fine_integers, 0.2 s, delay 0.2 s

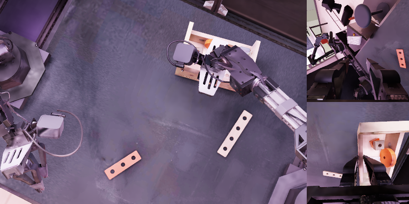R 217 -56 75, -1 20 -98, 99 15 2, 12. L -216 172 272, -42 -67 -61, 60 29 -74, 35. Camera -109 -52 1212, 16 8 -98, 43 -91 0
21653,-5559,7494,-19478,-22780,-2132,1210,-21593,17188,27206,-12149,-24532,13470,3486

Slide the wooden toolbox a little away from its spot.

21245,-7293,6319,-19678,-22697,-1594,0,-21593,17194,27193,-12142,-24545,13438,3440
